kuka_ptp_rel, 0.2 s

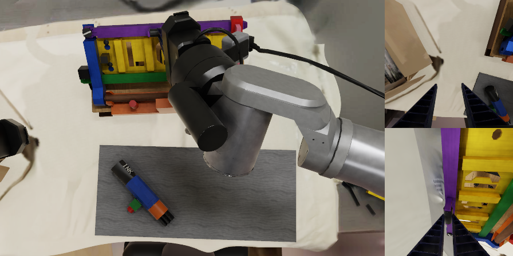R joints -72 -36 70 -93 -30 51 76, 527 39 157, 65 31 -70, -71 -7 -70, 15. L joints -39 78 -38 -121 67 82 22, 340 300 143, 20 6 -98, 26 -97 0, 44. Camera 304 1 749, 10 -3 -100, 0 -100 3

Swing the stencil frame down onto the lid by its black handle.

R: PTP_REL {A1 0.38, A2 2.82, A3 0.98, A4 7.96, A5 -0.36, A6 -5.34, A7 -2.40}
R: GRIP(0.0)
L: GRIP(44.4)
